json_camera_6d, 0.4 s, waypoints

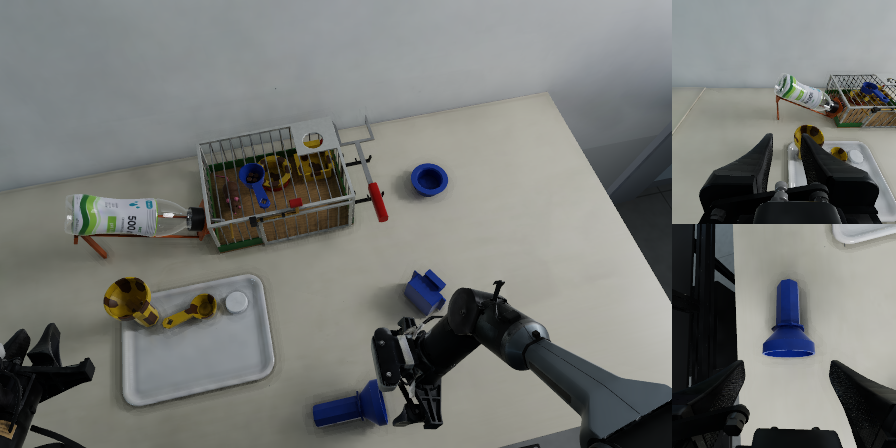R 92 258 748, -40 65 64, -13 -74 66, 92. L -380 145 609, -18 -55 82, 98 -17 10, 32. Camera 864, 0 -47 -88
{"right": {"position": [0.092, 0.258, 0.748], "rotation": [-0.905, -0.184, -0.383, -0.131, -0.737, 0.663], "gripper": 0.092}, "left": {"position": [-0.380, 0.145, 0.609], "rotation": [-0.087, -0.819, -0.568, 0.979, -0.175, 0.102], "gripper": 0.032}}

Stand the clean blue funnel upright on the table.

{"right": {"position": [0.072, 0.289, 0.783], "rotation": [-0.905, -0.186, -0.382, -0.129, -0.737, 0.664], "gripper": 0.092}, "left": {"position": [-0.380, 0.145, 0.609], "rotation": [-0.088, -0.818, -0.568, 0.979, -0.176, 0.102], "gripper": 0.032}}
